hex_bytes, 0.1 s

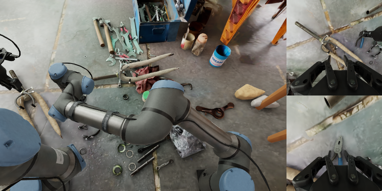R -352 900 436, 0 100 0, 93 0 -36, 50. L -586 700 401, 0 100 -1, 97 -1 -23, 48. Camera 880, 3 88 47, 100 -4 0

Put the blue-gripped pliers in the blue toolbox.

8008017FA8008008006D8800800800800800800730
